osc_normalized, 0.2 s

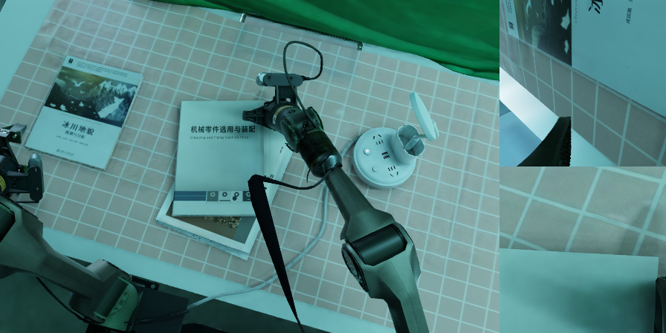R 469 128 31, 42 39 -82, 37 -90 -23, 0. L 220 599 54, 73 20 -65, -67 0 -75, 95. Camera 23 31 1032, 29 9 -95, 30 -96 0

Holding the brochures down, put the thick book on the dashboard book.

[0.004, 0.092, -0.005, -0.021, -0.011, 0.063, 1.00, 0.000, 0.000, 0.000, 0.000, 0.000, 0.000, -0.92]
